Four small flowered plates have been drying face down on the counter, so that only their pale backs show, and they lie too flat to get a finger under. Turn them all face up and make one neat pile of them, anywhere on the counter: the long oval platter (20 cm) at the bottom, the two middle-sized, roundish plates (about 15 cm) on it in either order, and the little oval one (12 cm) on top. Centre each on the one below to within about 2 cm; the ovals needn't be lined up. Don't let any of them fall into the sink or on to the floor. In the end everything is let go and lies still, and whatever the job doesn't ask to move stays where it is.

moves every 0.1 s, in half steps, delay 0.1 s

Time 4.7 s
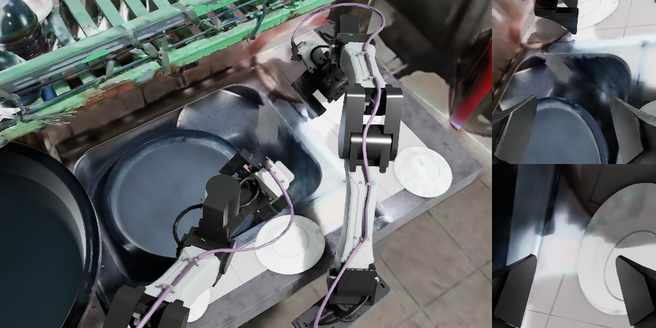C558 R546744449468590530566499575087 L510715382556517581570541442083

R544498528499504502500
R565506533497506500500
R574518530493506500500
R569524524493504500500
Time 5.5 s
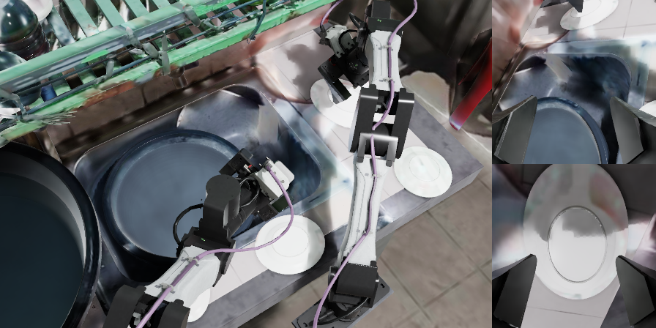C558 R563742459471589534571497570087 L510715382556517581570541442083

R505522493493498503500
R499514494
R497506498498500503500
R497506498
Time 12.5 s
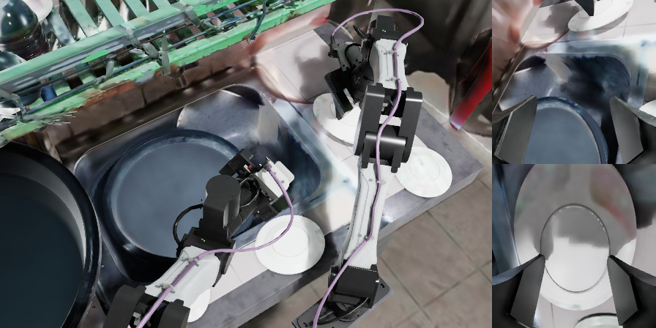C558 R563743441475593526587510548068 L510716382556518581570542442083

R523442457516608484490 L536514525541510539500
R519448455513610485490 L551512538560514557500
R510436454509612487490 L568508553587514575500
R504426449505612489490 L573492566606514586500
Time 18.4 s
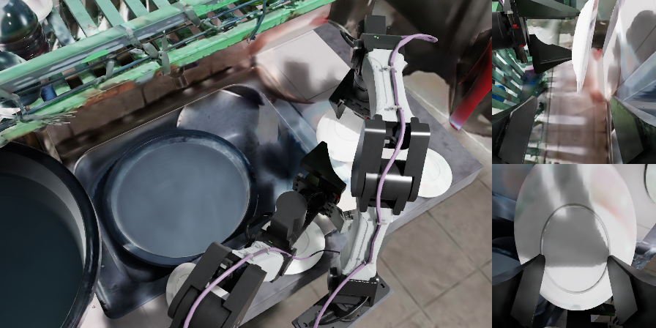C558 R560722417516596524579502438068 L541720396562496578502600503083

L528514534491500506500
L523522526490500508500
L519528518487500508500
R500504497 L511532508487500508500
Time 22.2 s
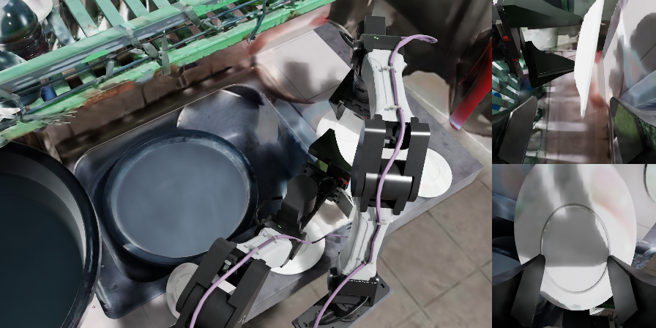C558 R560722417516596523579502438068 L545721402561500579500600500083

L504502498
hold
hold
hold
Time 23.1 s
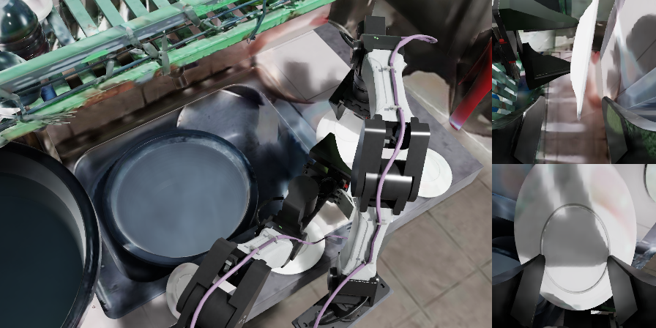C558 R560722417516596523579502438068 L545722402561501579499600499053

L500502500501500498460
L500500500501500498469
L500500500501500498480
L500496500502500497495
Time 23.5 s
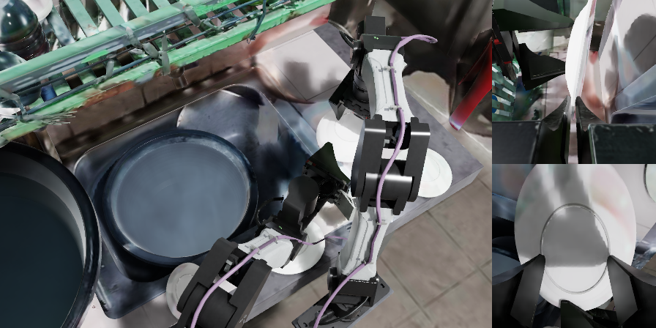C558 R560722417516596523579502438068 L545723402561502579499600499005

hold
hold
R500498500500500500517
R500500500500500500517
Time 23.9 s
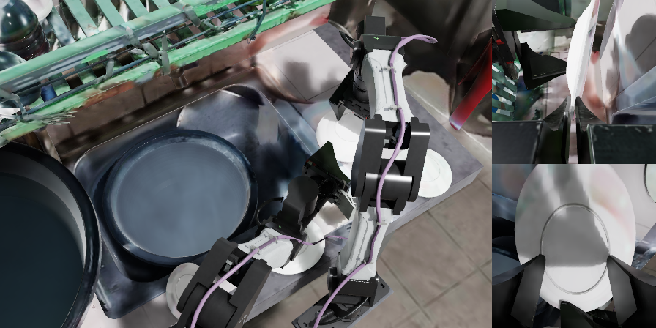C558 R560722417516596523579502438069 L545722402561501579499600499005

R500500500500500500514
L500494500
L500486500
L500486500
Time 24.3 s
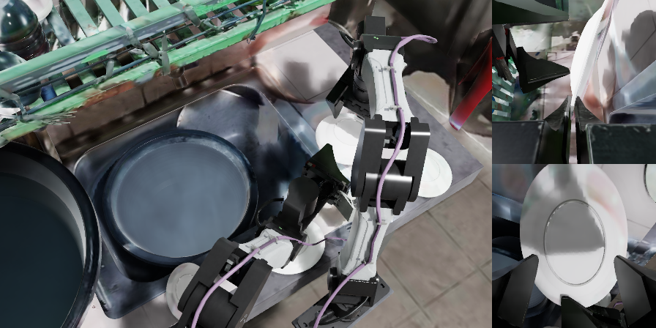C558 R560722417516596523579502438083 L545724402561503579498600498004

L500486500
R503490500501500498500 L500486500
R506482499505500496500 L500486500
R526464491511504491500 L497472500502500494497
R546446486518506485500 L493458503500500490497
R580434473521512481500 L489438505490502473497
R610430465520516478500 L485414507479502456497
R635432465513522482500 L480396508459502430497
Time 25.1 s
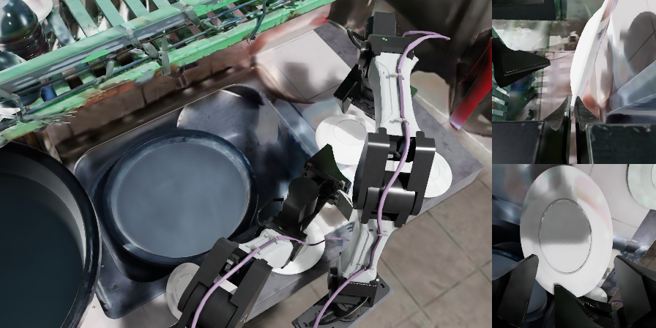C558 R566714413522593531576503435083 L545725402561503579503600494004

R640432471506522487500 L481372506445504408497
R626434483498520496500 L477366508429504385497
R610436489489516505500 L478378507417504371497
R575468494482510512500 L483408500403506366497
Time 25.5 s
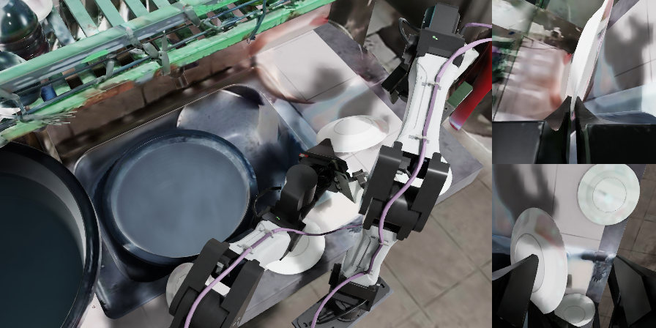C558 R588700409534588534565505424083 L544718403561501579541585467004

R547496489479504517500 L490434493393510367497
R511516484479498517500 L499450484388510368497
R496516488485494514500 L502450480384508370497
R495516494490494510500 L505444472383504371497
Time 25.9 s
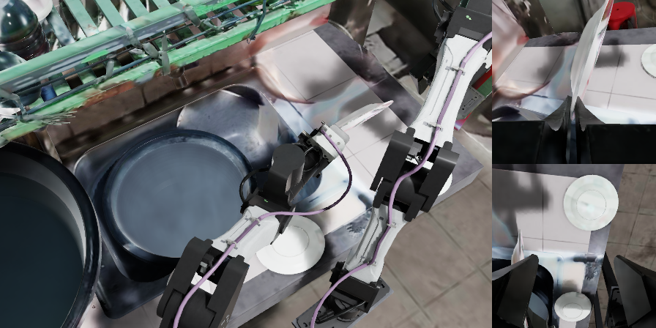C558 R597695408533591527560502420083 L543716404561505579579511439004

R499516502493496510500 L506436467381502373497
R501514506494496508500 L508436457376496381497
R503514507497496508500 L510440448371494388497
R504514508497496508500 L514452434371488402497
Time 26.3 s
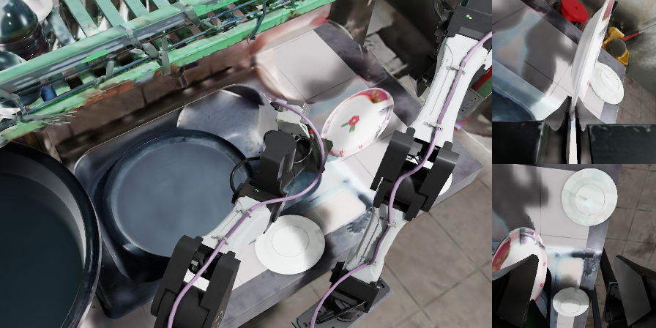C558 R596695407532591526561501421083 L544717401562517577570444455004

R504516508495496507500 L517464424373484416497
R504516508495496507500 L515490423388480436497
R504516508495496507500 L514510424403480454497
R504516508497496505500 L511532435429484472497
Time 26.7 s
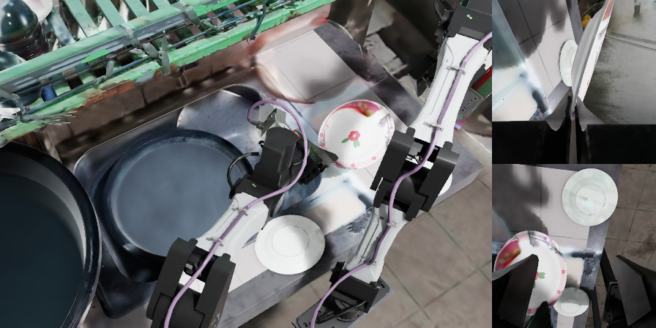C558 R596695407532591526561502421083 L546721393563536569545411507004

R504516508497498505500 L512554438449490486497
R504516508495498507500 L504554452466494493497
R503516507495498507500 L498548472480496498497
R503516507495498507500 L492532487487496498497
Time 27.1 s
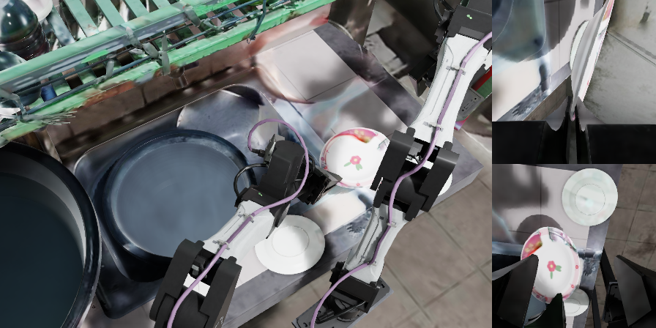C558 R596695407532591526561501421083 L548731386562549561537413531004

R504516508495498507500 L491528491491496499497
R504516508495498507500 L493526493493498500497
R504516508498498506500 L493524493493498500497
R505516511498498506500 L493520495
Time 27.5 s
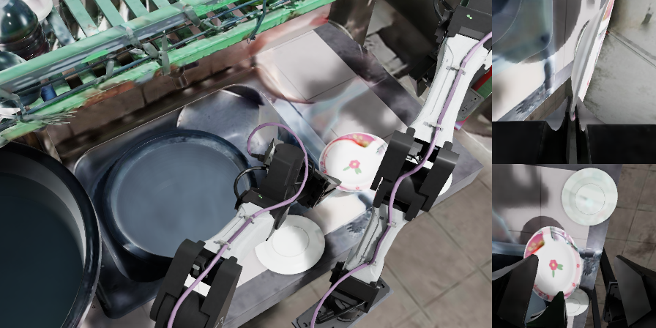C558 R596695407532591526561501421083 L548732385562549561537413533004

R506516509497498505500 L493518495
R503516507495498507500 L493518495
R503516507495498507500 L493518495
R503516507495498507500 L493518495
R504516508495498507500 L493518495
R504516508495498507500 L495512497
R504514508498498506500 L497506500
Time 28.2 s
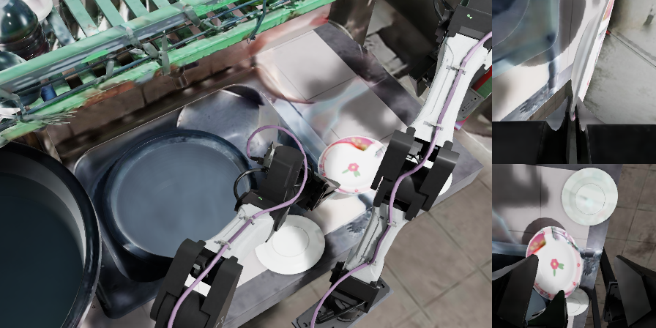C558 R596695407531592525561501421083 L548734384562551560537414535004

R503510507
R504508505
R502508504
R502508504
R502508504
R502508504
R502508504
R502508504
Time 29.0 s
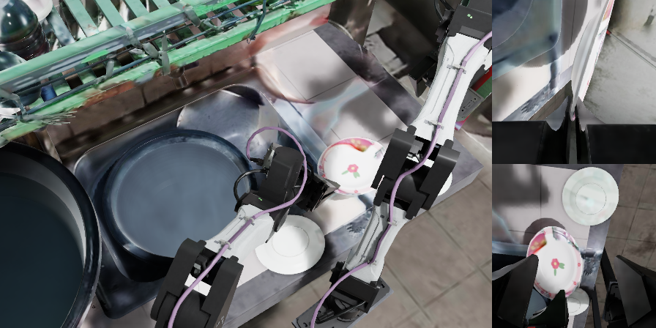C558 R596696408530592525561502421083 L548734384562551560537414535004

R502508504
R502506504
R502504504
hold
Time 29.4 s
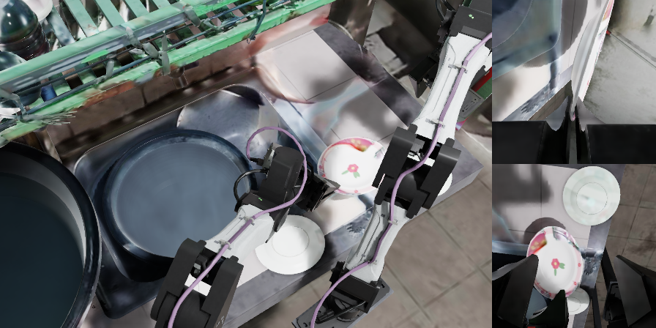C558 R596697408529592525561502421083 L548734384562551560537414535004

hold
L504506498
L504516498
L507532497
L507546497
L506552499
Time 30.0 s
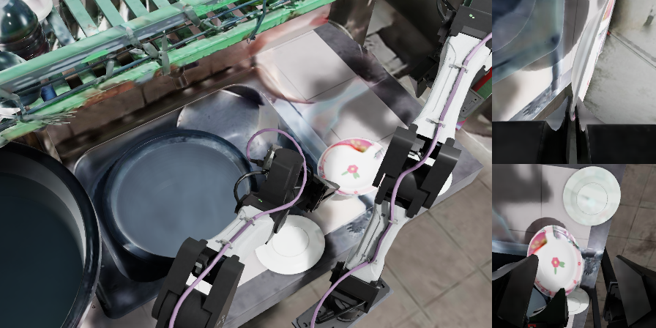C558 R597697408529592525562502421083 L548738385562551560536414535004

L506548499
L507530500
L507516500
L506506499503500500514
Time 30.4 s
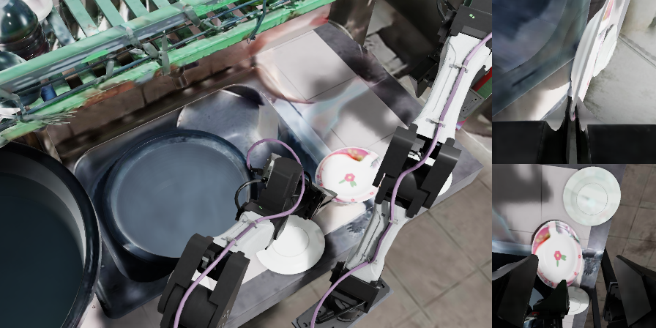C558 R597697408529592525562502421083 L548744385562551560537414536004

L505504496503500500513
L505504496502500501511
L505510493
L503512492
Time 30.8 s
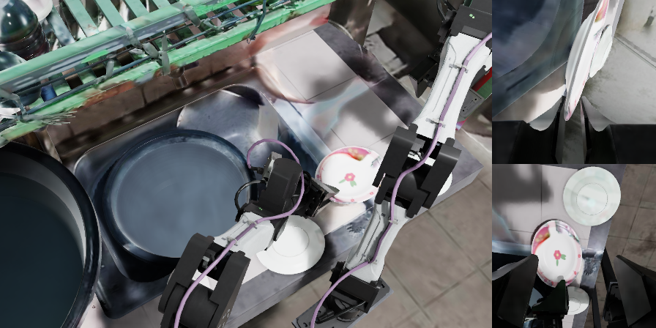C558 R597697408529592525562502421083 L548743385562549561535413534016

L503512492
R487502491500502500500 L503506492496500502514
R474502482502506501500 L503502492495500504514
R448520463498510503500 L498498486495500504508
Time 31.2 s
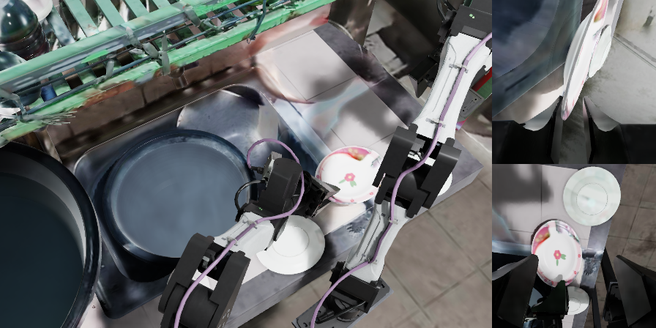C558 R596698408528593524562502421083 L548743386562549561535413534026

R427528447498514503500 L493494483
R405530441503518502500 L481482472
R399532439506522502500 L472464463
R396542439506526502500 L457424453503500500500
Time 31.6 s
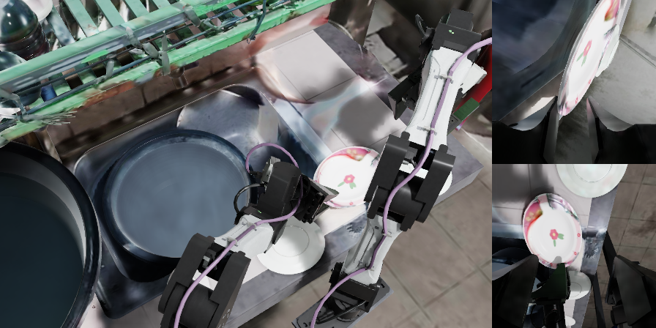C558 R581706397521597515558500419083 L546748382561553559537415538030

R398550441505530503500 L450382450511502495500
R395556441504530508500 L433360449522504500508
R392558442505532511500 L417360451528506505508
R390558440506532512500 L397382448537510524512
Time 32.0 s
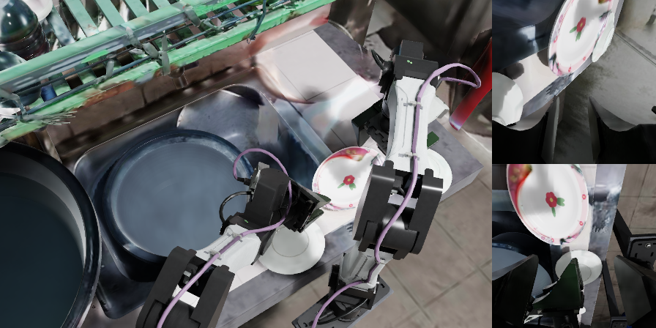C558 R564715387517598510552499415083 L539736374561550561536414535035

R384558439507532515500 L384404443544514538507
R384558436506532516500 L373428438549518556512
R386558432504530515500 L363446434547518569508
R390558428505528513500 L359458433545520578512
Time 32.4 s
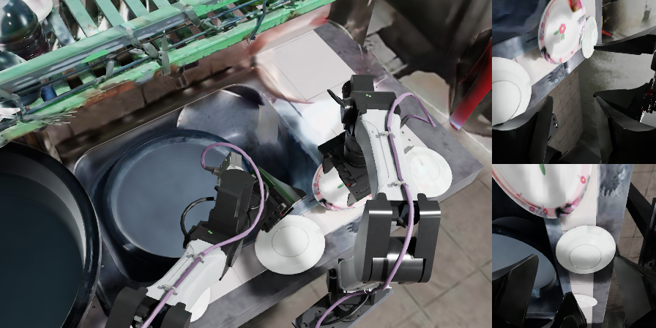C558 R546724375512599507545500411083 L522719368557543570549414513049

R394556425505526511500 L355466432544518584507
R409558431507524507500 L350472432540518589512
R424560442505522506500 L348478428535518593508
R450562460505522503500 L345480428531516595512
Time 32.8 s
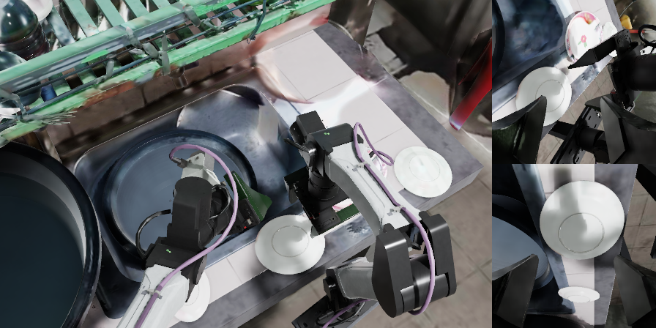C558 R529733362509599505543501410083 L501709360548541577575435488064

R467562477503520502500 L346484424526516596507
R484552491503518502500 L358492427519516591510
R492544497502514501500 L371498429512516584506
R497532498500510500500 L404508438503514568505
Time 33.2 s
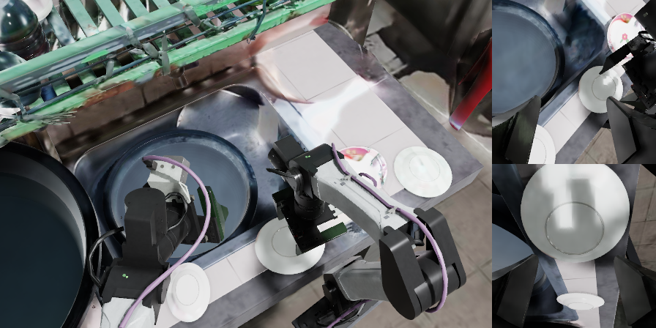C558 R524741358509600504538500407083 L479701353535542584593473475076

R498522496500506500500 L429510445498512555500
R501510498503502500500 L461512458496510537500
R503502500506500499500 L475508466496506524500
R504502498 L485506472494504515500
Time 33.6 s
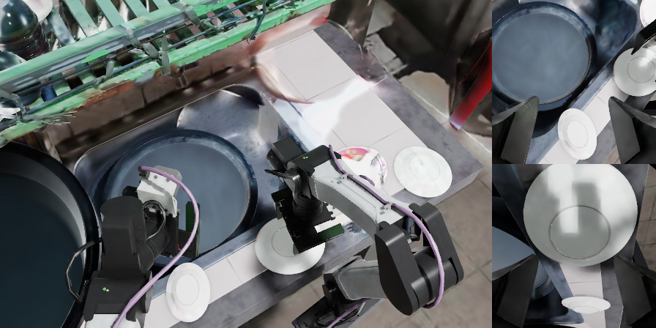C558 R523743359509600505535501407083 L469702349528547584595496470079

R504502498 L490504473495502511500
R504502498 L490502473494500508500
R504502498 L490500476494500508500
R504502498 L490500476494500508500
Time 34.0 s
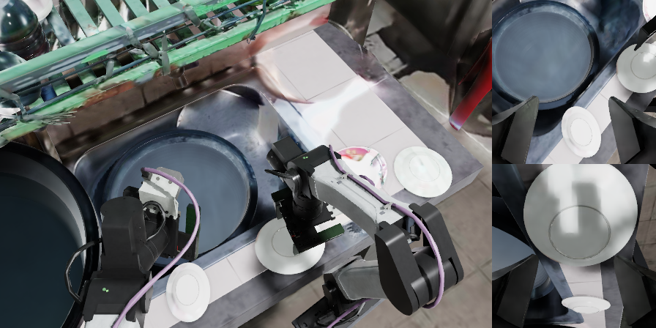C558 R523743359509600505535501407083 L469702349528547583595498469079

R504502498 L490500476495500507500
R504502498 L490498476495500507500
R506504499 L490498476495500507500
R506506499 L490498476495500507500
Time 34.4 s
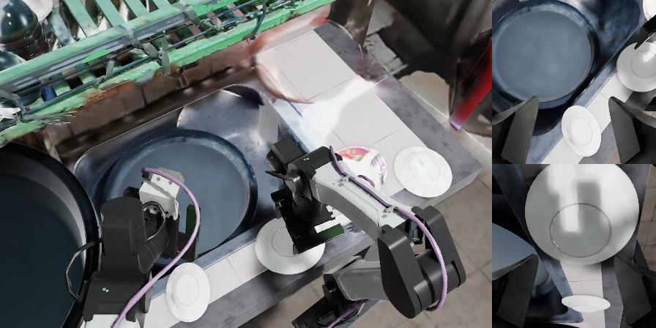C558 R523742359508599506536503407083 L469703348528548583595498469079

R506506499 L489498478495500507500
R506506499 L489498478495500507500
R506504499 L492496480497500505500
R506504499 L494498484
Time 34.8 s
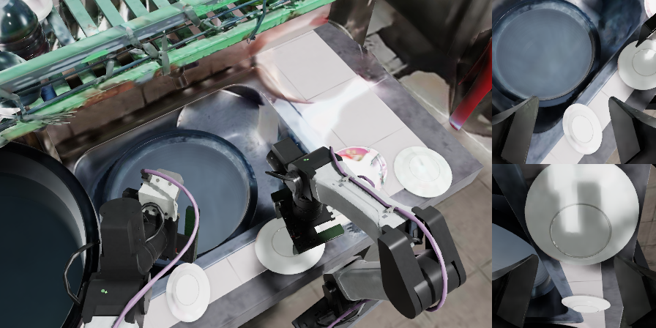C558 R523742359508599506536503407083 L468703348528549583595499469079

R506504499 L494496484
R506504499 L494496484
R504504498 L494496484
R504502498 L494496484
R503502500 L494496484
R503502500 L494496484
R503502500 L496496488
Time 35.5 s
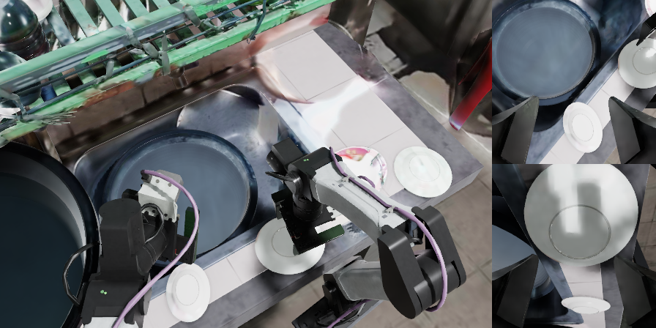C558 R523743359509599506536503407083 L468703347528549583595499469079

R503502500 L497498493
R503502500
R503502500
R503502500 L499496502
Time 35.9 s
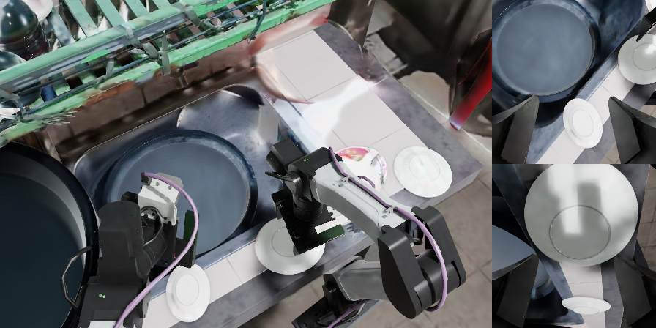C558 R523743359509599506536503407083 L468703345528550582595499468079

L499496502
L499496502
L499496502
L499494502
L499494502
L499496502
R504512501498502499500 L499494502
R510524500 L499494502
R512534501497502498500 L499494502
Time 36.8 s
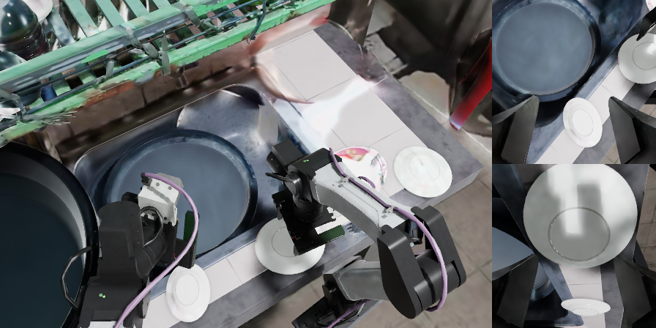C558 R524744359509599506536503407083 L468703345528551582595499468079

R508536503 L499494502
R501530508 L499494502
R500528507 L499494502
R500524507 L499494502
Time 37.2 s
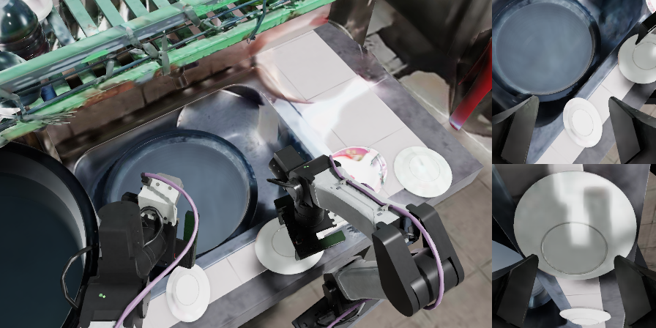C558 R525749359510599506534502406083 L468703345528551582595499468079

R501524506 L499494502
R502518504 L499494502
R502514504
R503514502
